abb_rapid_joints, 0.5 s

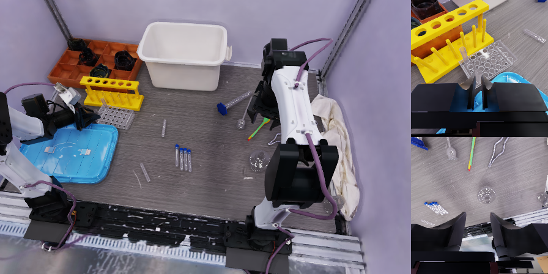R joints 4 90 91 -77 6 23, 293 -283 206, 25 -9 -96, -33 -94 0, 51. L joints 24 97 29 35 59 30, 355 314 60, 74 -61 -28, -64 -77 0, 11. Camera -171 -168 828, 53 7 -85, 13 -99 0
T_ROB_R: MoveAbsJ [4.1,90.4,90.7,-76.8,6.5,23.4], vmax, fine, tool0;
T_ROB_R: g_MoveTo 50.7;
T_ROB_L: MoveAbsJ [24.0,97.4,28.8,34.9,59.4,29.9], vmax, fine, tool0;
T_ROB_L: g_MoveTo 10.5;

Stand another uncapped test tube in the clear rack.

T_ROB_R: g_MoveTo 50.2;
T_ROB_L: MoveAbsJ [24.0,97.4,28.8,35.0,59.4,29.5], vmax, fine, tool0;
T_ROB_L: g_MoveTo 32.2;
